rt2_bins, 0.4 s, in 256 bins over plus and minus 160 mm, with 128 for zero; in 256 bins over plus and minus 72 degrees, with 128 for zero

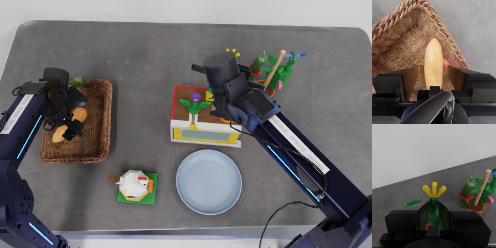R 447 -116 296, 86 -12 -50, -22 -96 -15, 14. L 364 346 85, 14 22 -97, 54 80 26, 51. Camera 11 10 865, 43 -3 -90, 0 -100 4

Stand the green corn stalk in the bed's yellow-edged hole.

0 125 139 125 118 125 137 255 128 128 128 128 128 128 103
